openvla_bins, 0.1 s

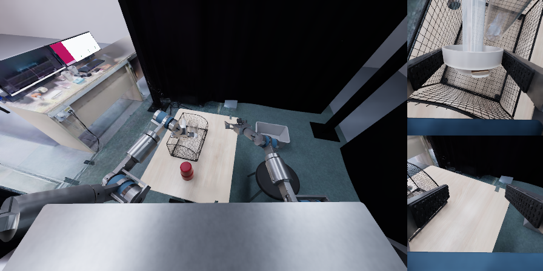R 197 -103 985, -20 -35 91, 97 -20 14, 87. L -139 12 973, -1 16 99, 100 -3 2, 84. Base. Camera 917, -1 -62 -78

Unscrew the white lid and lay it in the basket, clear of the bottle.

128 128 128 128 128 128 241 130 128 130 129 129 129 211 128 128 128
